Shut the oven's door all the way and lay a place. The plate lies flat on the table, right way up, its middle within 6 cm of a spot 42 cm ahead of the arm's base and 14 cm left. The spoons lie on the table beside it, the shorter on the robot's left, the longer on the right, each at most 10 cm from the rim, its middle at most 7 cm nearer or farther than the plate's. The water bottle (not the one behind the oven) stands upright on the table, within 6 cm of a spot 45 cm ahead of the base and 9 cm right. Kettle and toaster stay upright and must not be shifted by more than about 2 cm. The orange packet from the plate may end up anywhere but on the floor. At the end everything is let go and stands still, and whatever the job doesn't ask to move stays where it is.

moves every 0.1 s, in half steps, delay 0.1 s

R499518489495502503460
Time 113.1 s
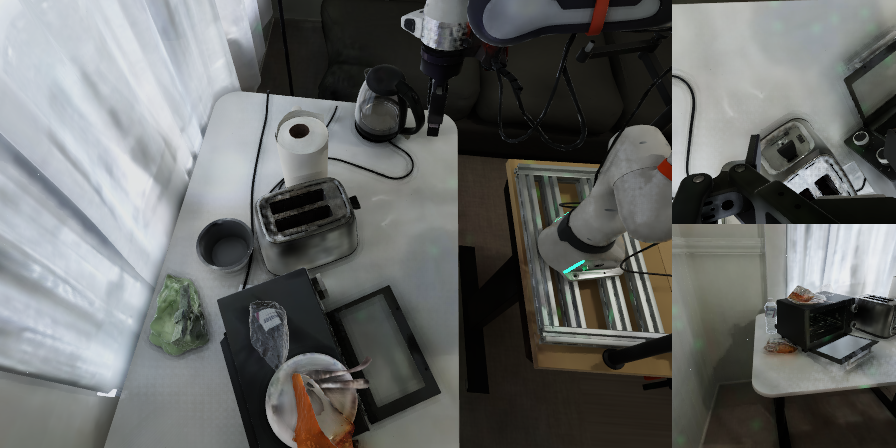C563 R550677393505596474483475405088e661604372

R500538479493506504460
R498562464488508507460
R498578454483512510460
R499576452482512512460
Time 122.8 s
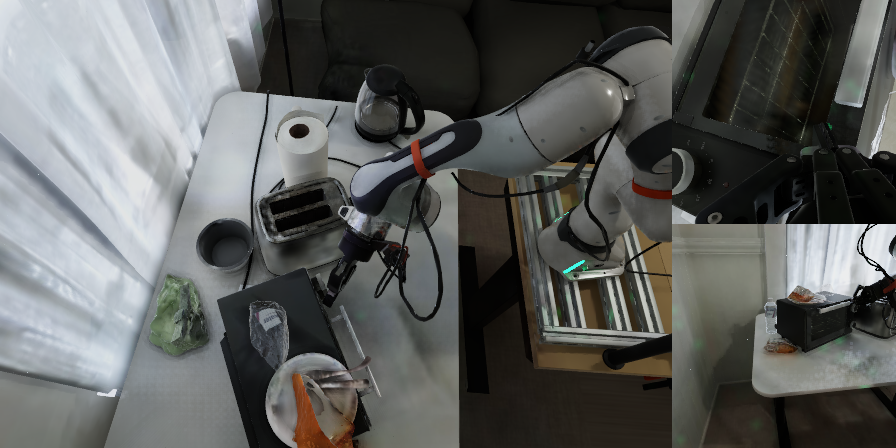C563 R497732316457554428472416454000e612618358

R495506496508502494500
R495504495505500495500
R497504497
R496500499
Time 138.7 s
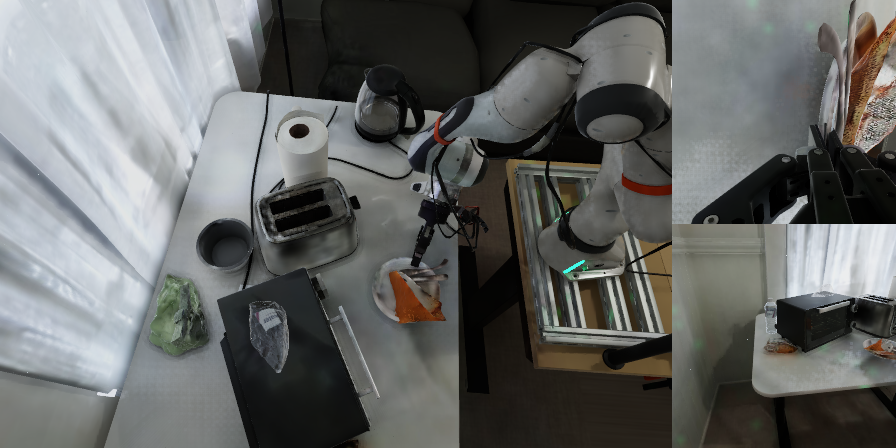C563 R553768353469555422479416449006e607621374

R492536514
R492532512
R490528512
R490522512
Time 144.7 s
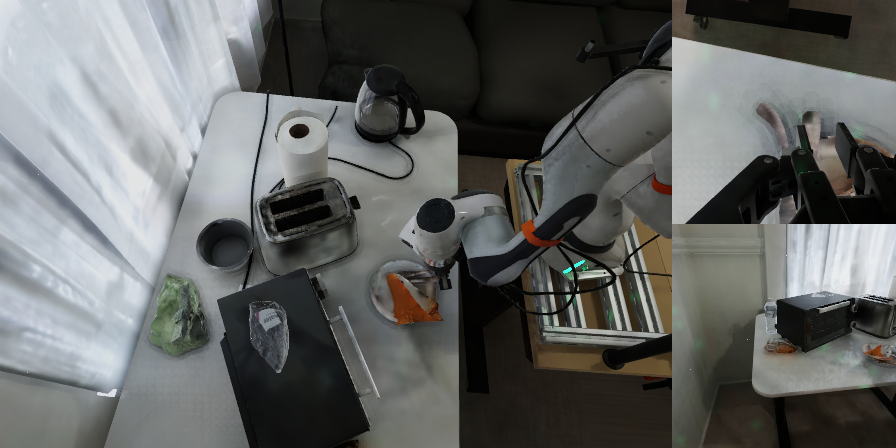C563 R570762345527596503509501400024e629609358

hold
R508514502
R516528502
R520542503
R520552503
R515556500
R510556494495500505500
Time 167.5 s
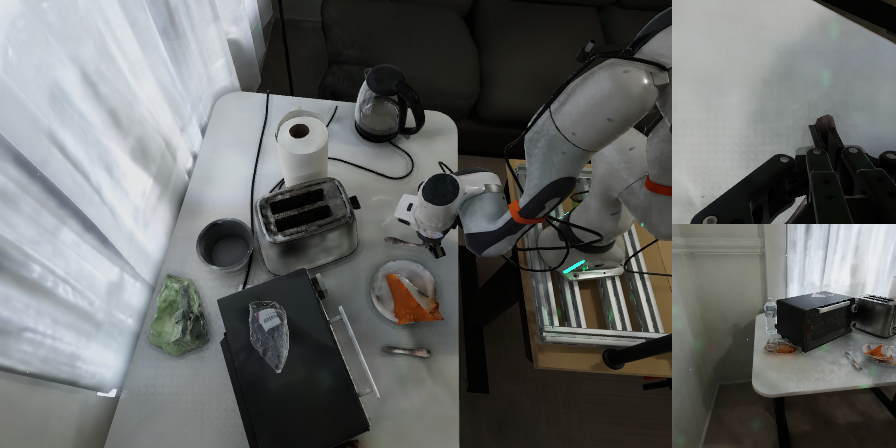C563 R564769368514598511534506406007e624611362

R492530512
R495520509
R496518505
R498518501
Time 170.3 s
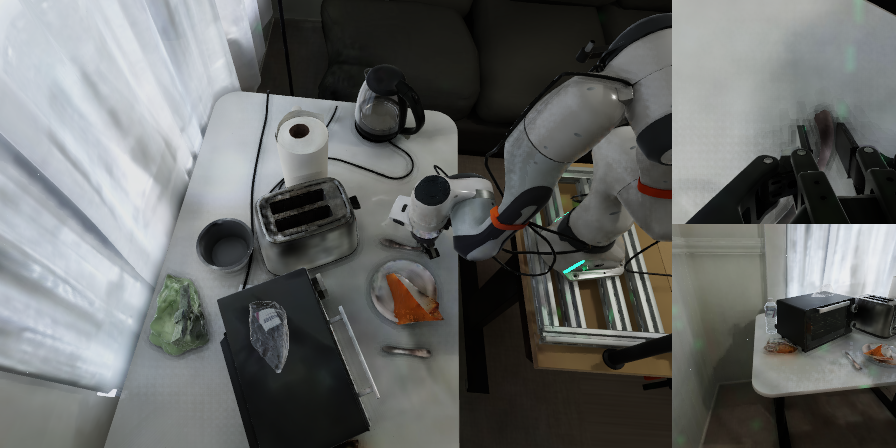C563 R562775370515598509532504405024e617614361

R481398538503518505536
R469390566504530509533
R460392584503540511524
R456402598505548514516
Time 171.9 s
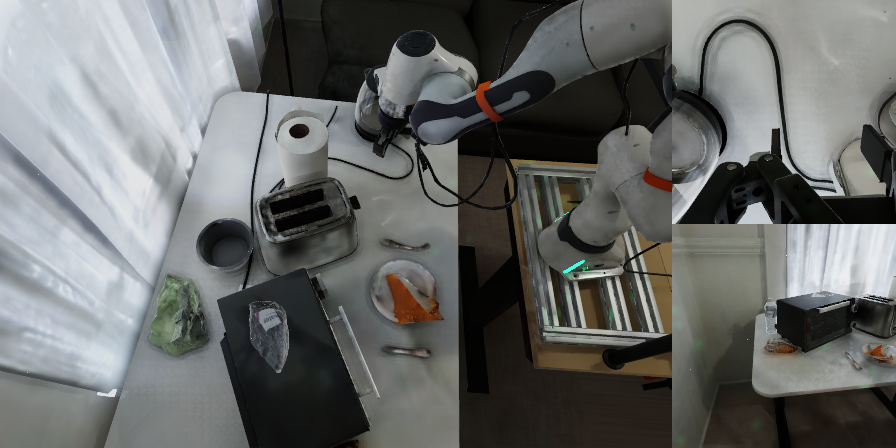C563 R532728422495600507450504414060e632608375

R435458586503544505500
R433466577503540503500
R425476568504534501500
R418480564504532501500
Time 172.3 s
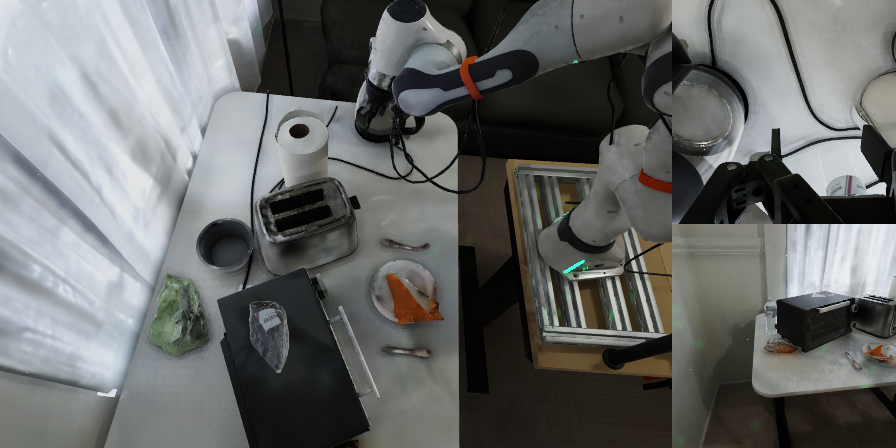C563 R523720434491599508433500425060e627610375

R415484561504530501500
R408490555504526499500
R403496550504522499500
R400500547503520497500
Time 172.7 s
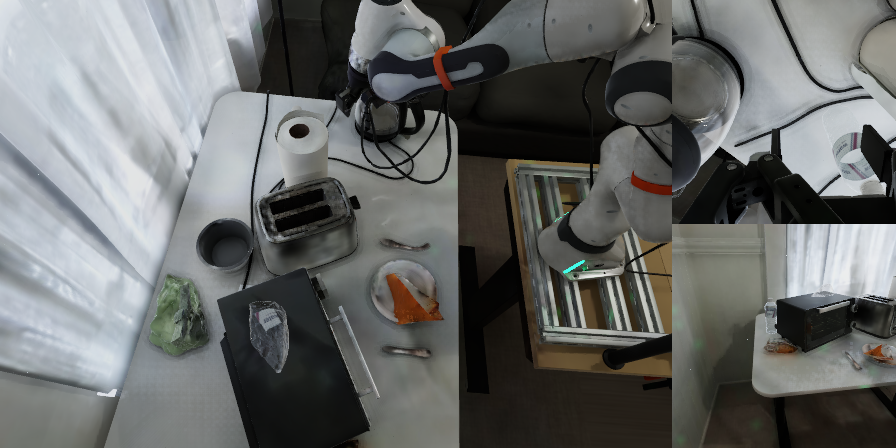C563 R512716441489599510425499434060e617615376

R396508538503516497500
R391512532503514497500
R394516529503512497500
R419514523503510497500
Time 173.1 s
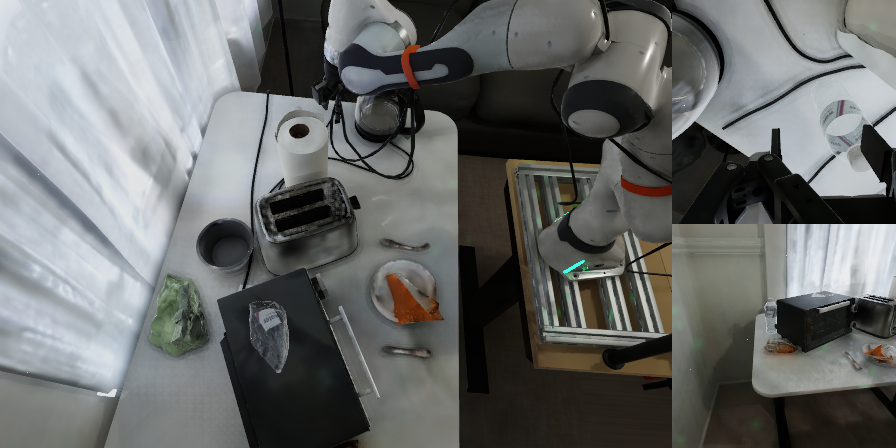C563 R498716445489599511421498438060e606623377

R428514521503508497500
R435512517503506497500
R440508514501506496500
R447506512501506498500
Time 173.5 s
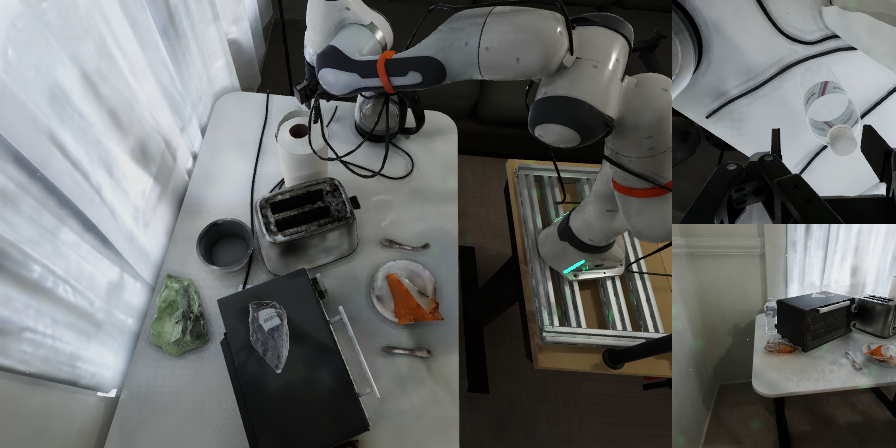C563 R488718446490599512421499439060e598631379

R453506512501506498500
R466506511502506499500
R471506508502506499500
R473506507502506499500
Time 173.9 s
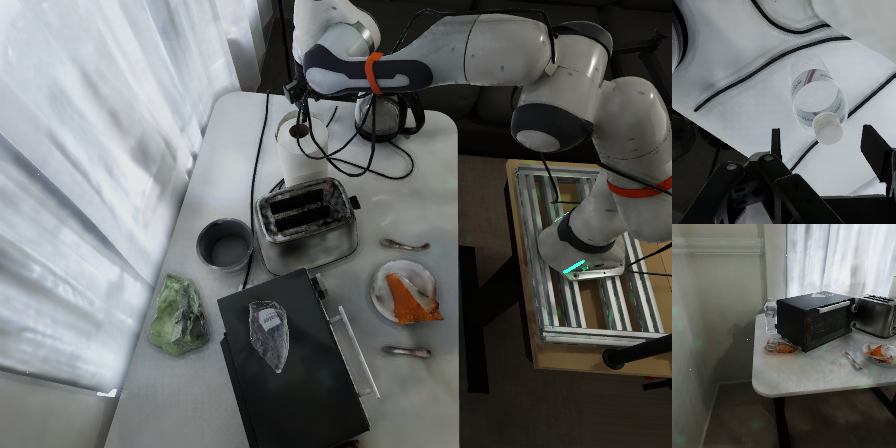C563 R482719447490599512421499439060e593636381

R474504505501506498500
R474504505501506498500
R475504508501506498500
R479504507501506498500
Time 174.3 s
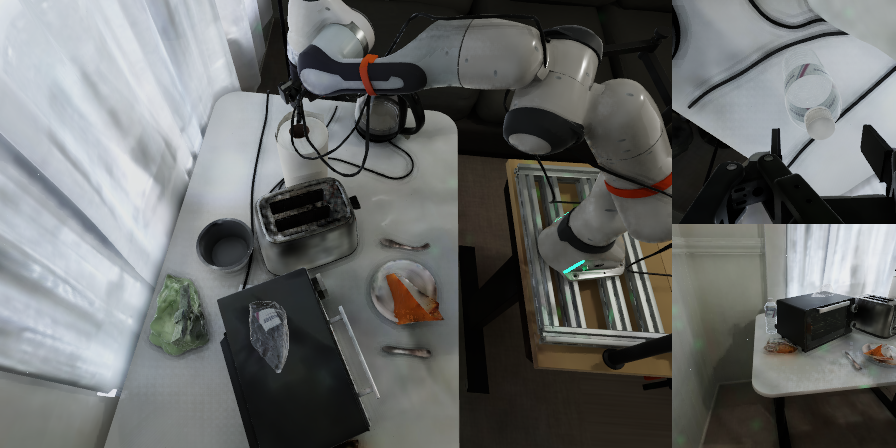C563 R479719447490599511421499439060e591639382

R486504506501506498500
R490504506501506498500
R493502504501506498500
R495502503502506499500
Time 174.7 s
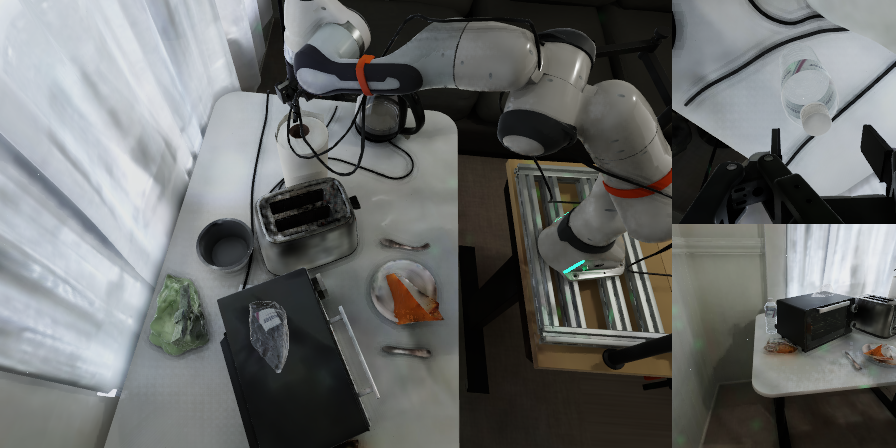C563 R478719448490599511421499439060e590641383

R495502503502506499500
R498502501
hold
hold
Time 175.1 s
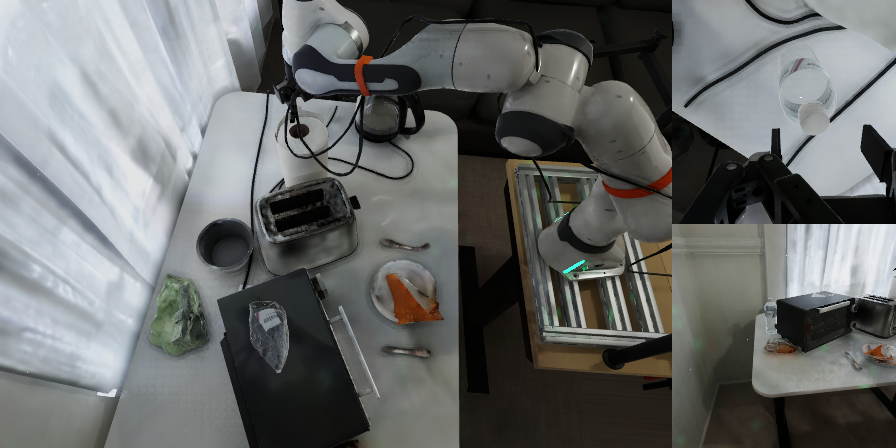C563 R477720448490599512419499441060e590642383

R501500504
R503498505
R503498505
R503498503
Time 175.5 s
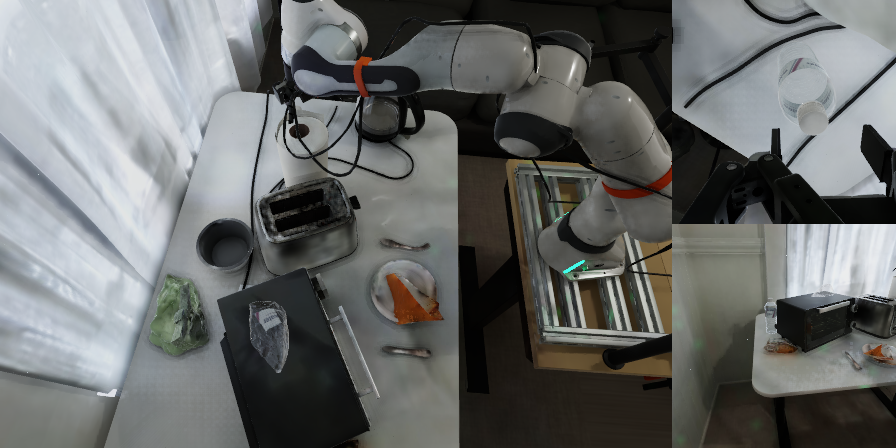C563 R477720448491599512419499441060e589642383

hold
hold
hold
hold
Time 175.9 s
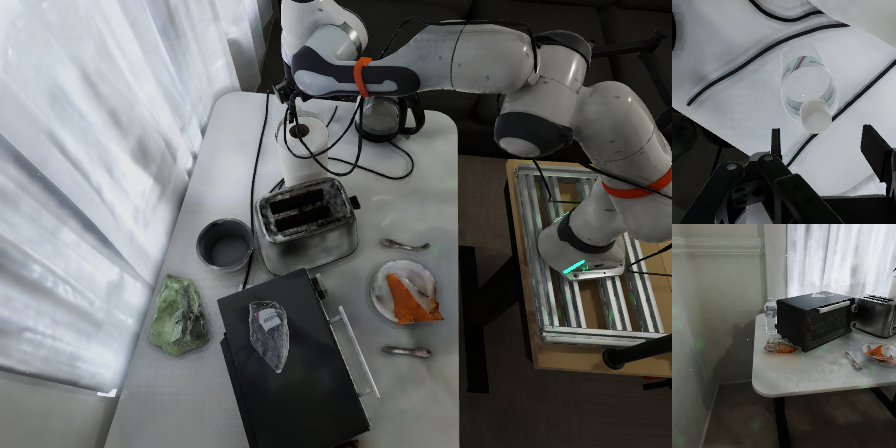C563 R477720448491599513419500441060e589643383

R498514501
R493530502
R488548505
R483562508
R480558511
R478552513
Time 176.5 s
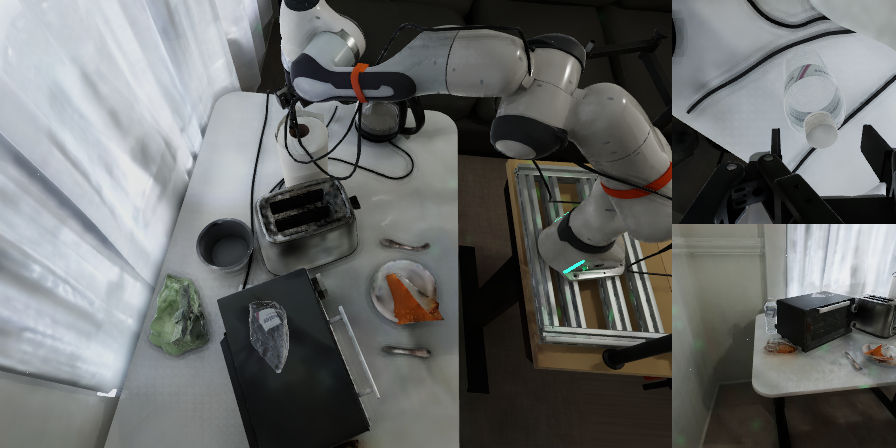C563 R478726448494599512419502441060e588645383

R476542512
R476534510500500506500
R479520507500500508500
R480512505500500508500
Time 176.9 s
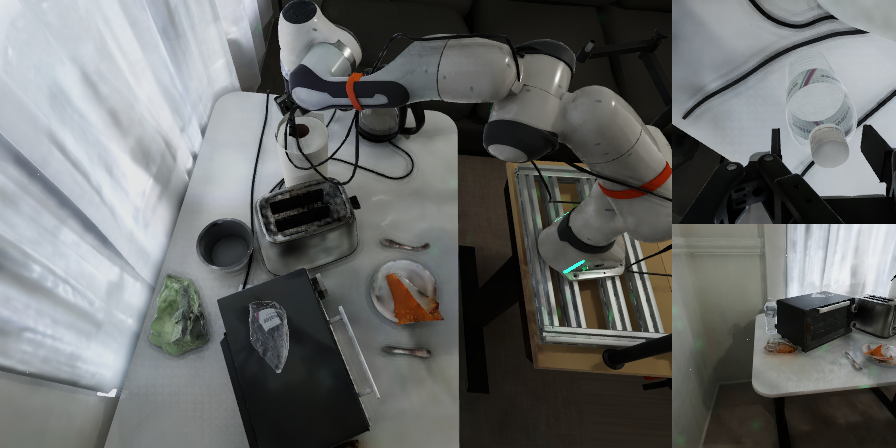C563 R477732450495599513419503441060e586648384

R482504503498500508500
R483502502498500508500
R483500502498500508460
R485502502498500506460
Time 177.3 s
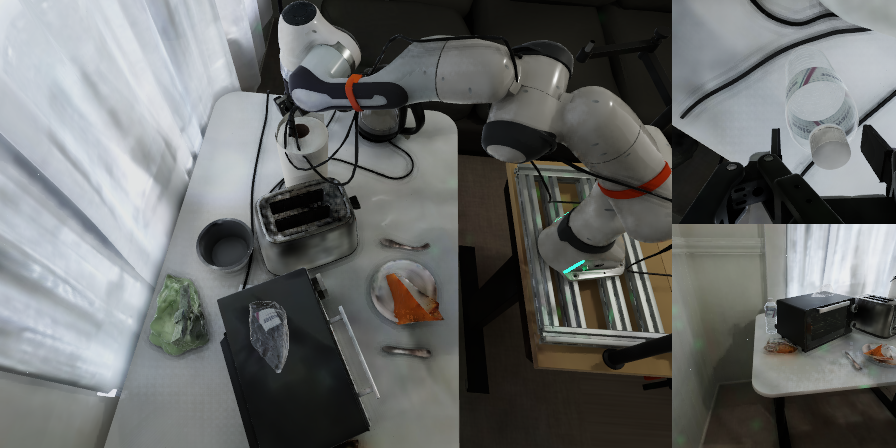C563 R476733450494599513419503441059e586649385

R485504500498500506460
R490504499499500504460
R492504500499500504461
R496502499499498502470
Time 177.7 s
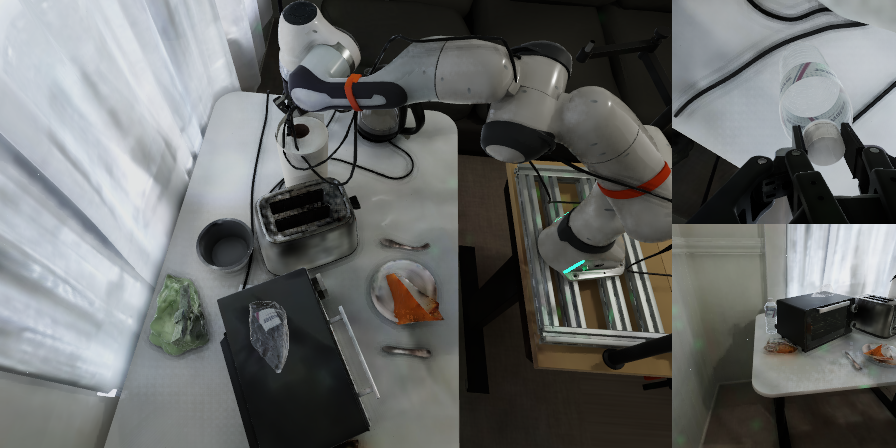C563 R475733450492599513419501442029e586650385

R500502500500498500473
R500502500500498500473
R500502500500498500473
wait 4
R500482500
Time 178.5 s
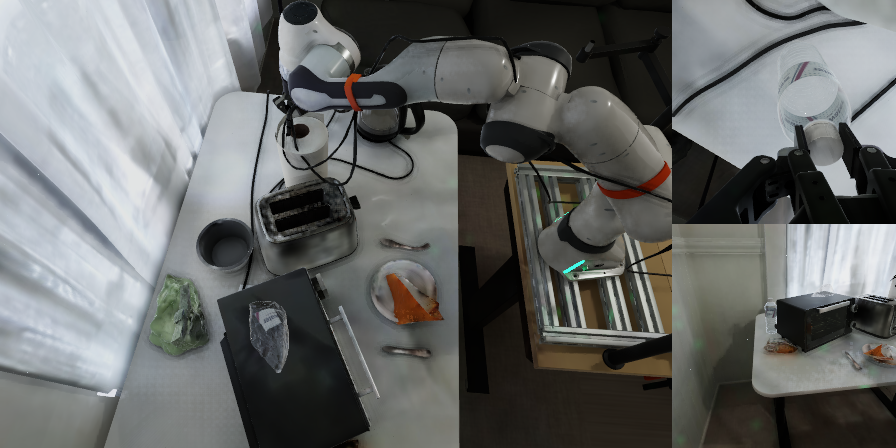C563 R475733450491599512419500441027e586650385

R500464500
R500450500
R500438500
R502440499
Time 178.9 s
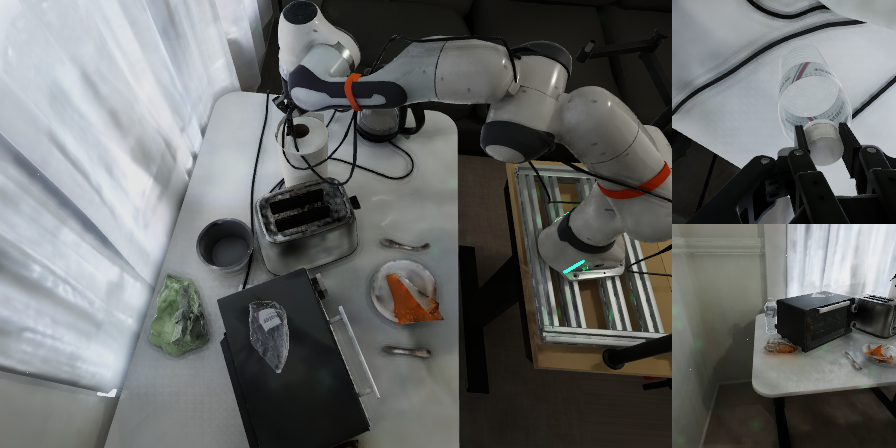C563 R474732450491599513419500441027e586650385

R507448498
R511456497
R513462497
R515464498
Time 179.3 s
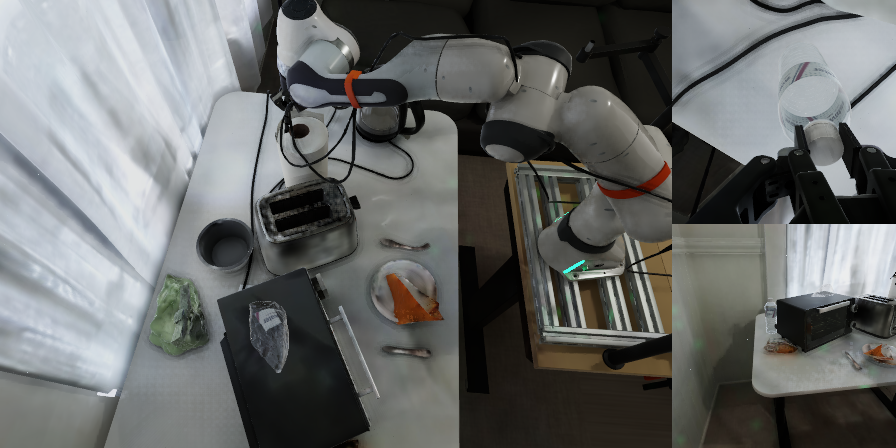C563 R473730450490599513420499441027e586649385

R513466499
R511472499
R508482500
R506494502
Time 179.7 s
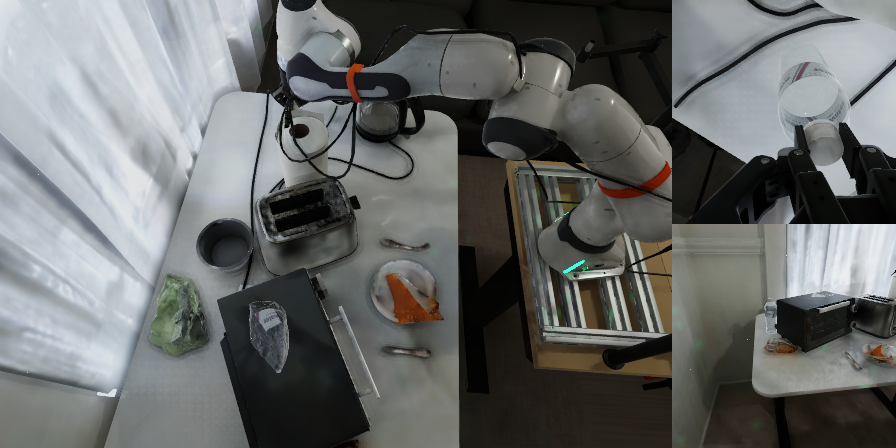C563 R474725450491599512419499441027e587648386

R506504502
R504508501
R504508501
R501506502
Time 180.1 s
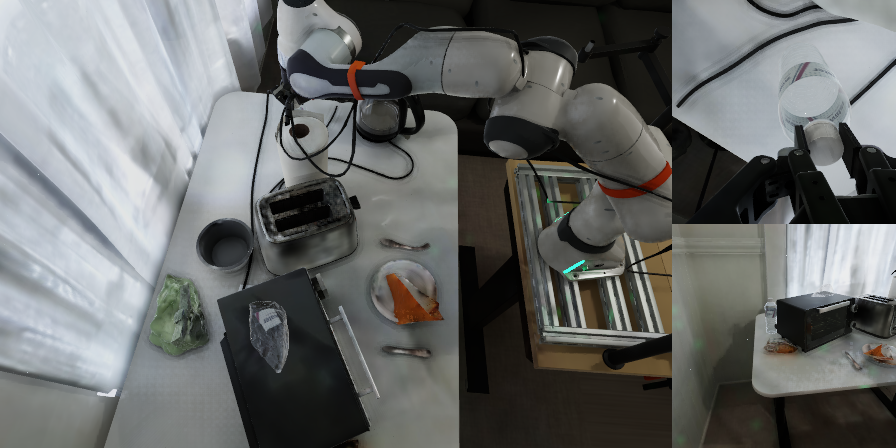C563 R474724450491599511419499441027e587648386

R500504500
R498502499
hold
hold
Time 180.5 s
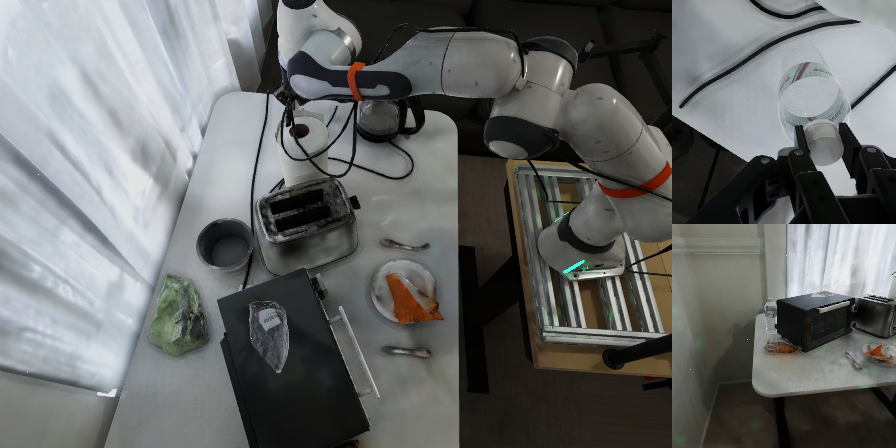C563 R475725450492599512419500441027e587648385

hold
R497500503
R499500504
R499500504
hold
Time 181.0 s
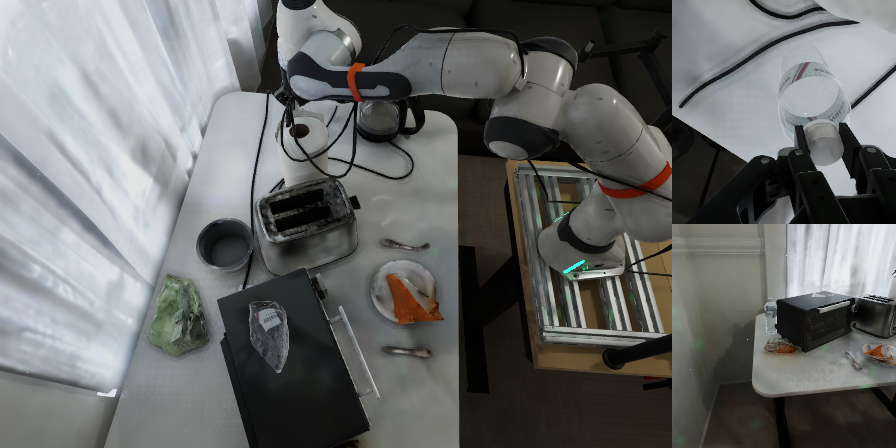C563 R475725450492599512419501441027e587648385

hold
hold
hold
hold
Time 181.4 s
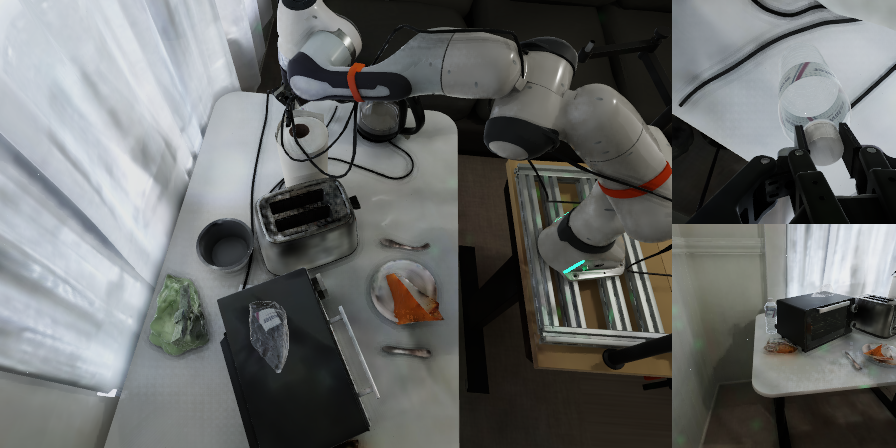C563 R475725450491599512419500441027e587647385

hold
R521500498
R545498496
R574496494
R597492487
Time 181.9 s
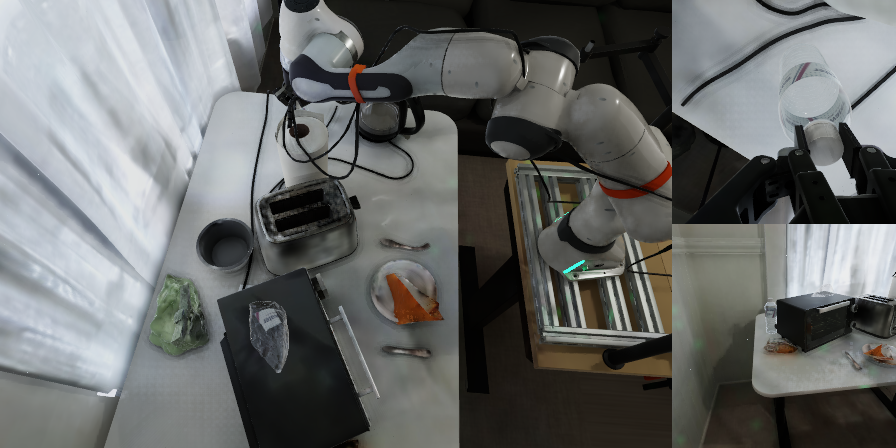C563 R476726451491599514419501441027e588645384

R609488480
R616486472494496498490
R620486465494496500490
R619488460496496501490
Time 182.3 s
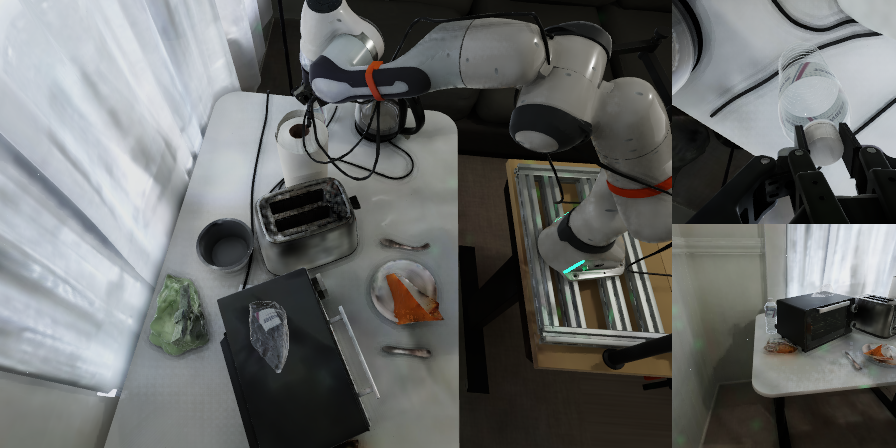C563 R489726452492599515418502443027e595634380

R595490464496496501490
R591490457496496501490
R589490450496496501490
R594488447498496501490
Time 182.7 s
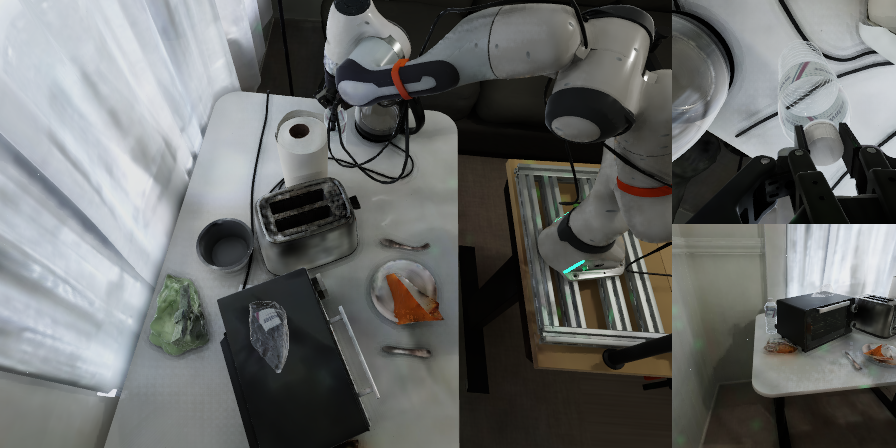C563 R502726448493599514418502443027e604624377

R575486454
R572486443
R570484436
R572484427
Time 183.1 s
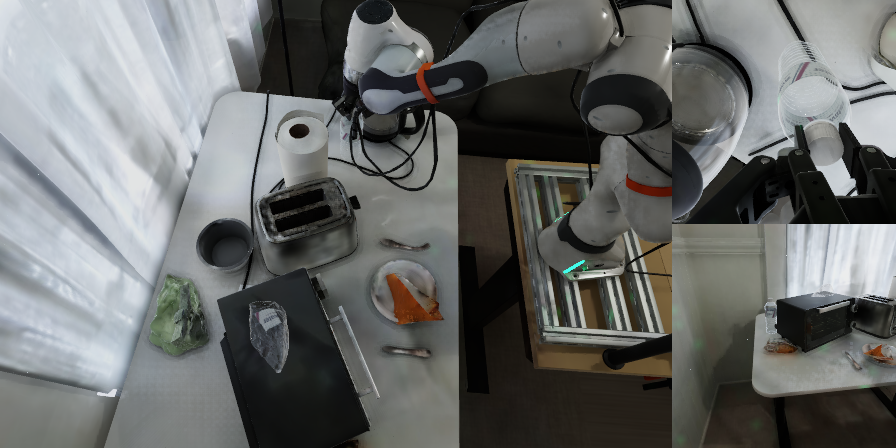C563 R513726442493599513419502441027e613617375

R558484439
R556484433496500505490
R553482428496500505490
R555482420
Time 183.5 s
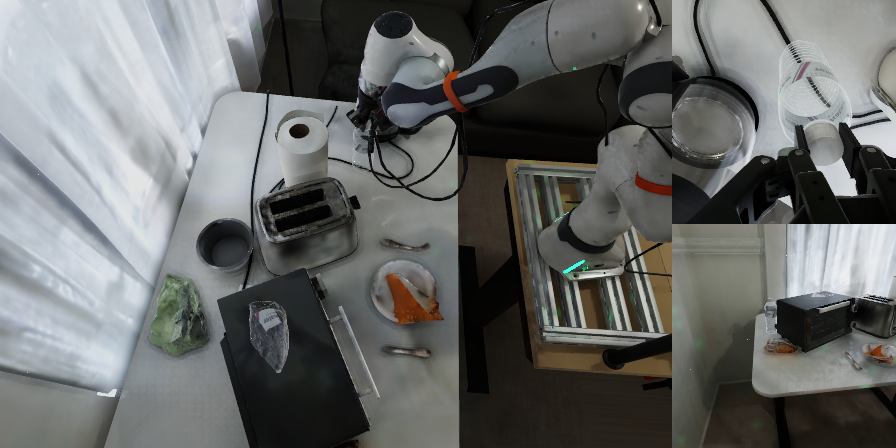C563 R522726433493599513420503440027e622612374

R543482433498502506490
R543482429498502506490
R543480429498502506490
R547480422498504506490
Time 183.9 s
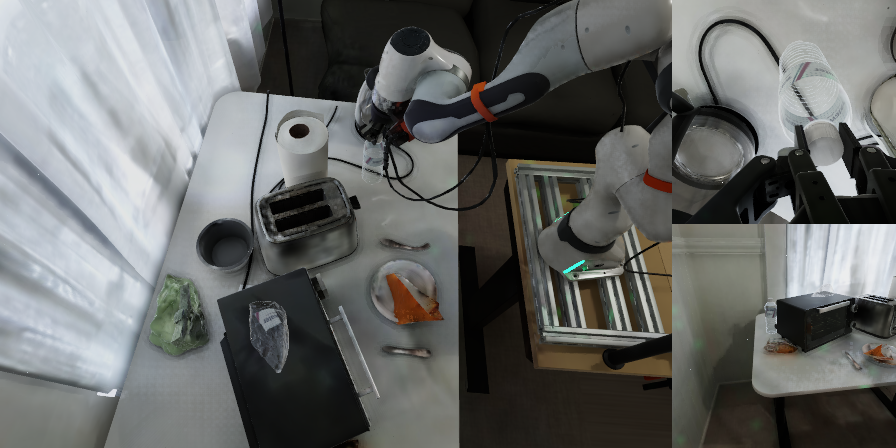C563 R529727423493599513420503440027e632608374

R537480435498504506490
R538480432498502506490
R539478428498502506490
R543478421498502506490
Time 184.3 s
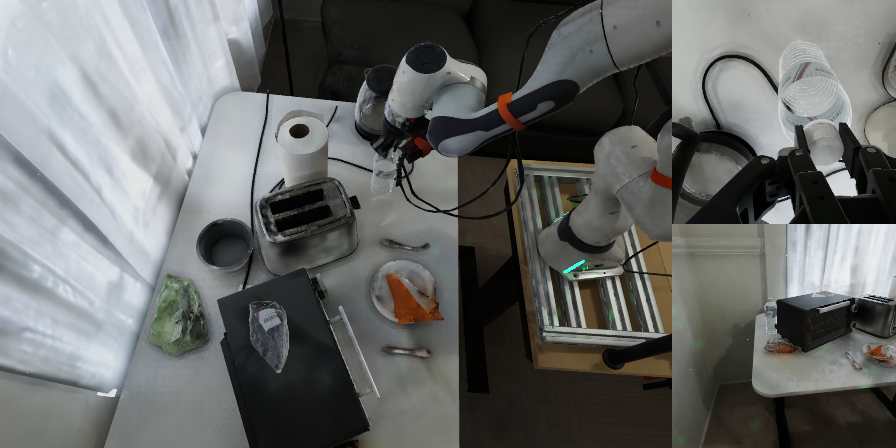C563 R535727413493599513420503440027e640606375

R532478436498502506490
R531480440498502506490
R528482450498504506490
R525484453
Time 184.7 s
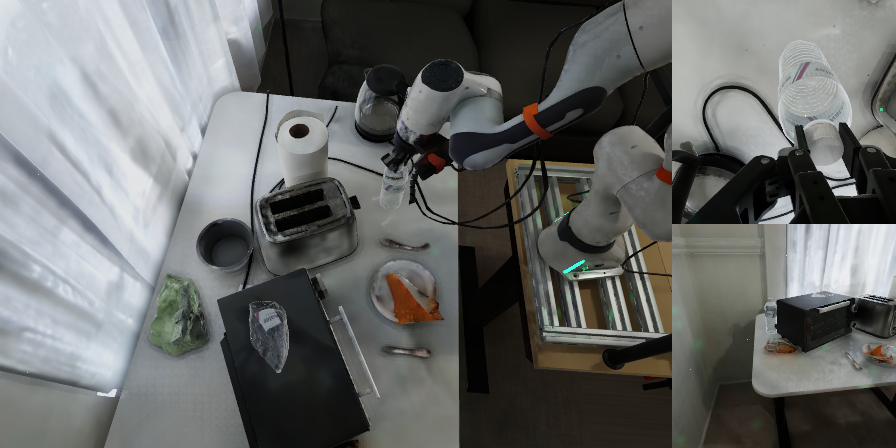C563 R541728403493599512420502440027e648605376

R517484467
R508492477
R503498488
R500504494
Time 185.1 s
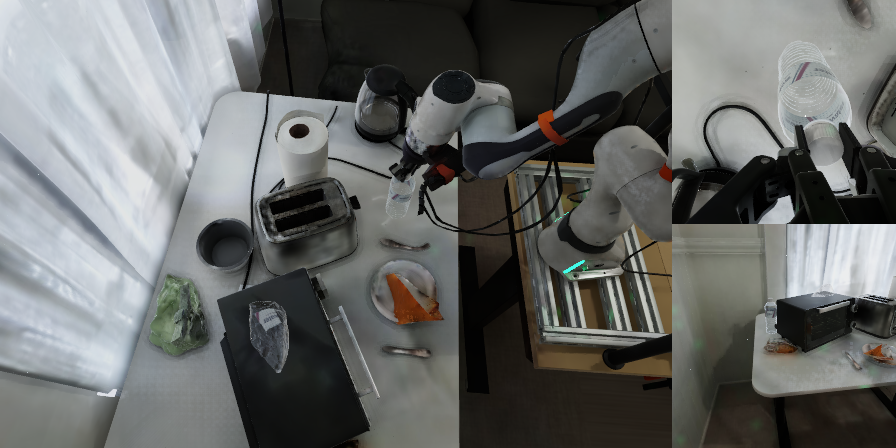C563 R545729397492599512420501440027e652604376

R497502495
R494502498
R489502501
R486502505
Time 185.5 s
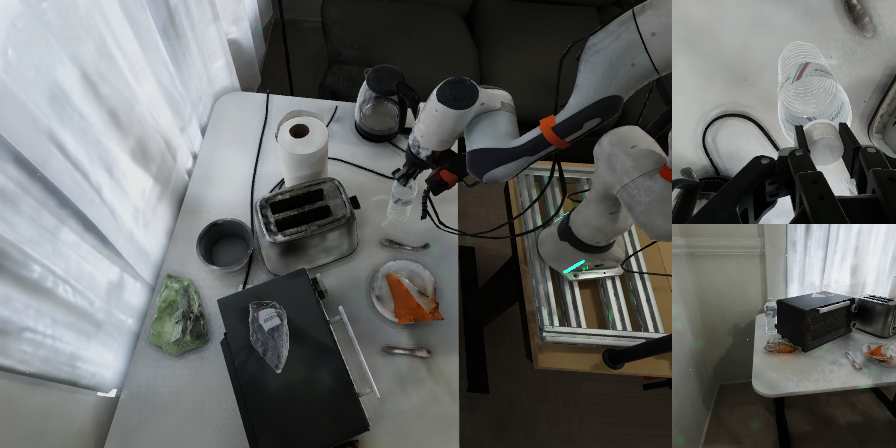C563 R546731396492599511420500440027e652604376

R486506506
R485506508
R485502510
R485496510
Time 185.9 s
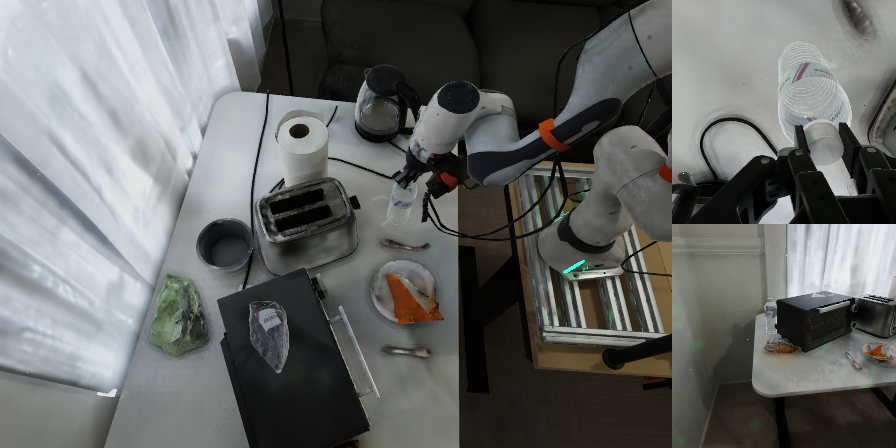C563 R546733395491599511420500440027e651604376

R487496511
R487496511
R487496511504504501533
R487496511504502501533
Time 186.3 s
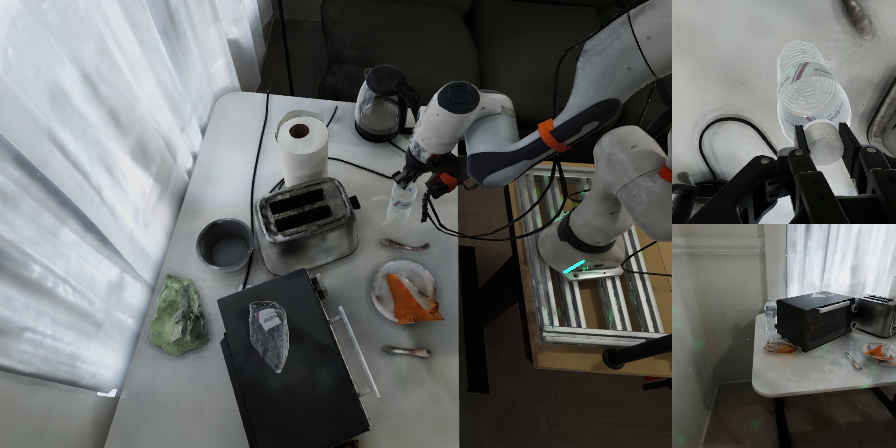C563 R546733395491599511420499440027e651604376

R487496511502502499533
R493500509502502499525
R502506507501502496516
R508508502501500496508
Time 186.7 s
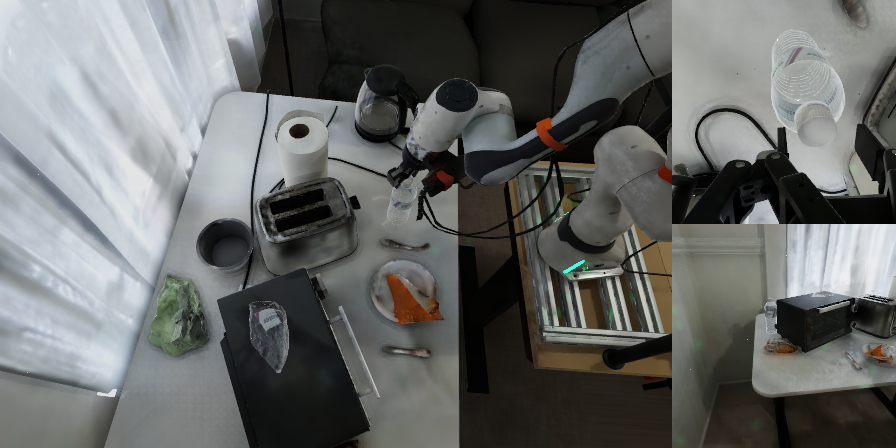C563 R544731396489599512419499441056e650604376

R508506500
R507502498
R505500497
R504498499
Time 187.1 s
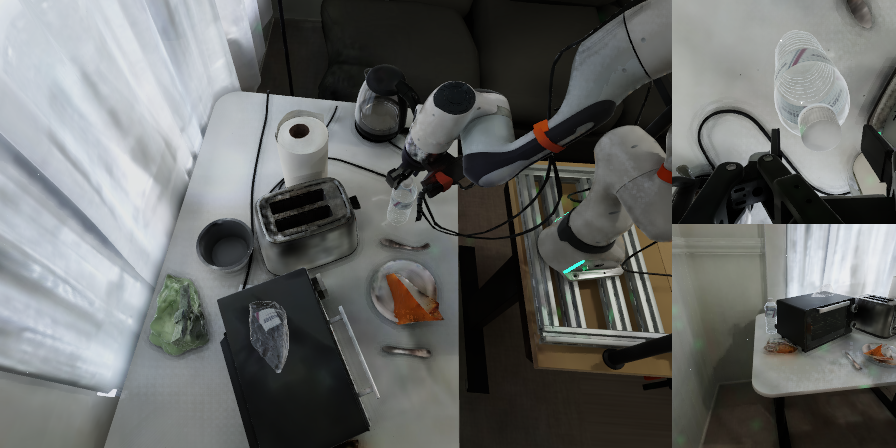C563 R544733396491599513419500441060e649604375

R504498499
R504498499
R504498499
R504498499
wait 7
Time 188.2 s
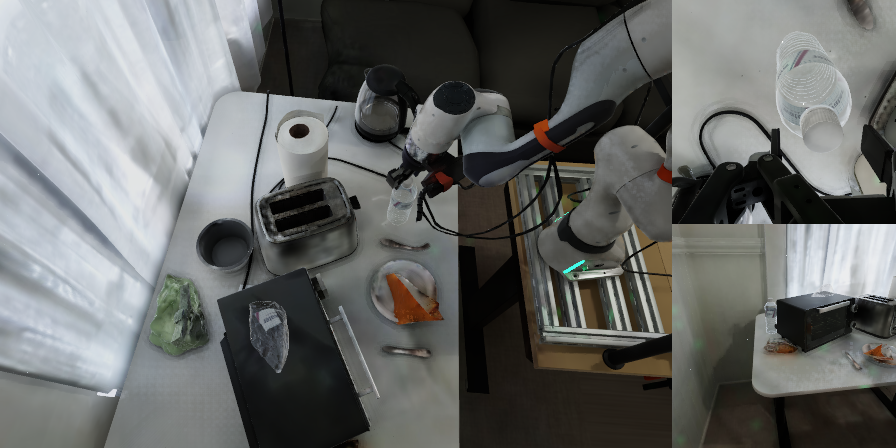C563 R544733396491599513419500441060e649604375

hold
hold
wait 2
R501480498
R500458500
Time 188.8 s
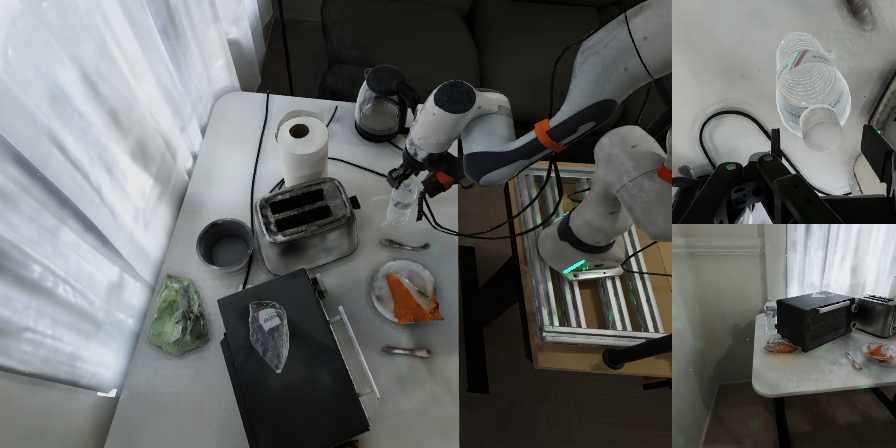C563 R545732396491599513419500441060e650604376

R500426500
R496400501
R496404501
R495416503
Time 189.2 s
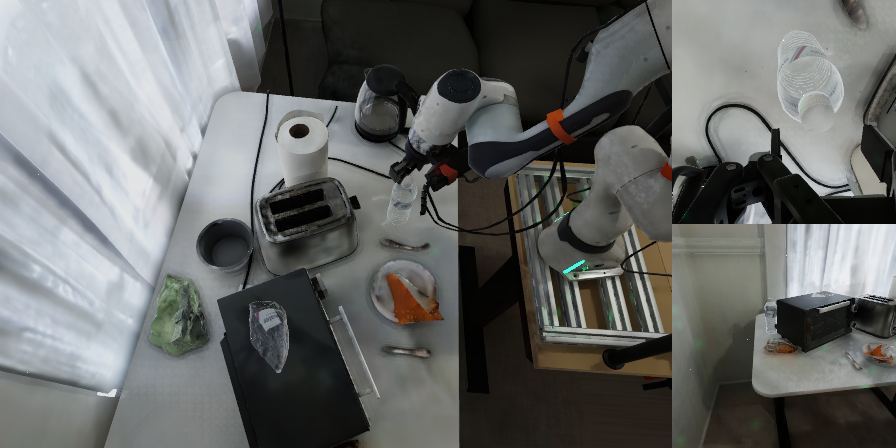C563 R545723396492599512419500441060e656604377

R497448503
R497474503
R495492503
R493500502
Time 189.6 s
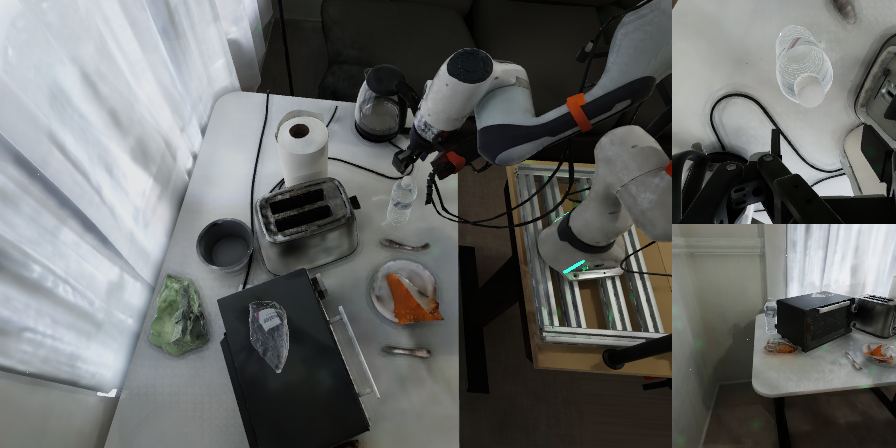C563 R546715396490599512419499442060e662605378

R491502502
R491502502
R493502504
R493502504
R493502504
R493504502
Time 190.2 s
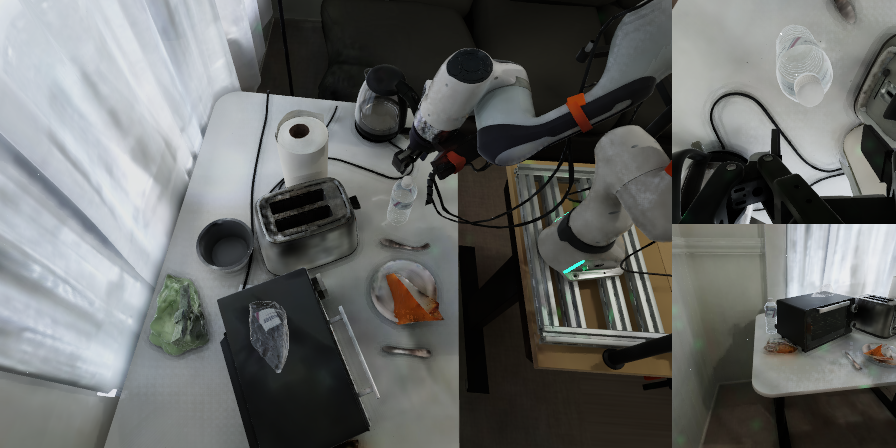C563 R545715396490599512419500441060e662605378

R496502501
hold
hold
hold
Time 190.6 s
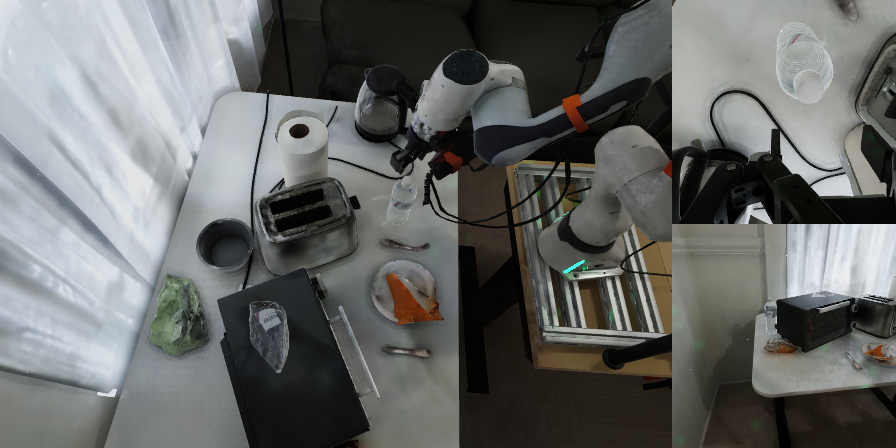C563 R544715396491599513419501441060e661604378

hold
hold
hold
hold
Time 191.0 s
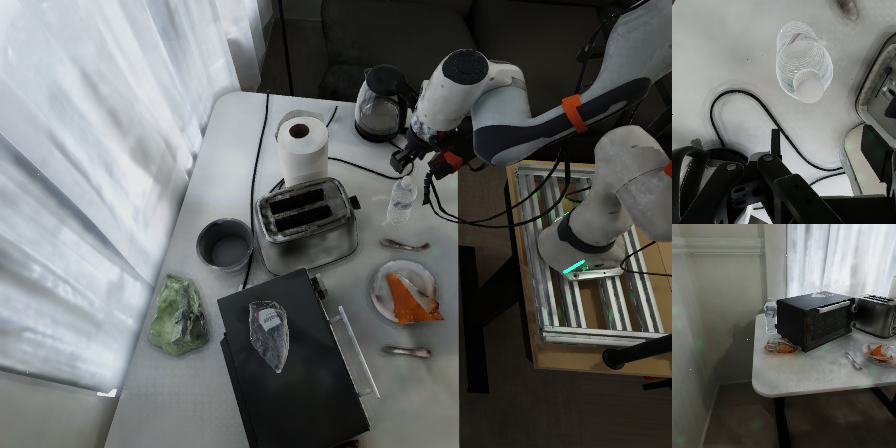C563 R544715397491599513419501441060e661604378

hold
hold
hold
hold
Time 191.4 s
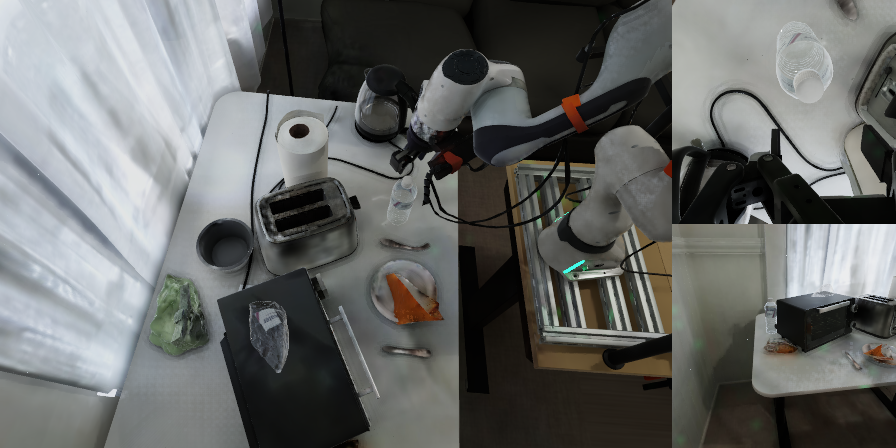C563 R544715397491599513419501441060e661604378

hold
hold
hold
hold
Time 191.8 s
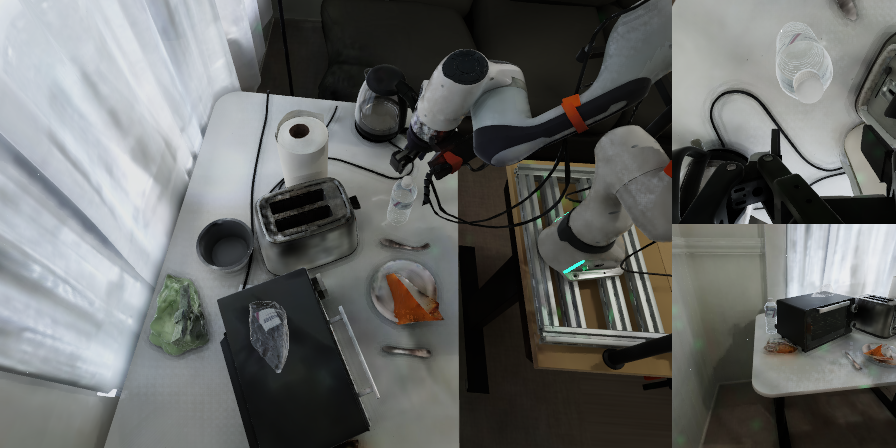C563 R544715396491599513419500441060e661604378

done
